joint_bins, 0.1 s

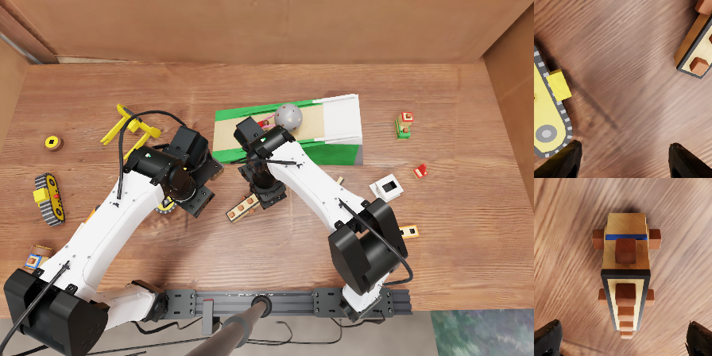R joints 36 108 86 -68 -13 94, 273 -11 104, -10 19 -98, -85 -53 -2, 70. L joints -24 86 70 -70 1 14, 247 140 139, 5 -4 -100, -61 -79 0, 52. Camera 53 -33 850, 33 0 -95, -1 -100 0

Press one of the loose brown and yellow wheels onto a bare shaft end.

129 129 124 133 128 129 208 128 128 128 128 128 128 151
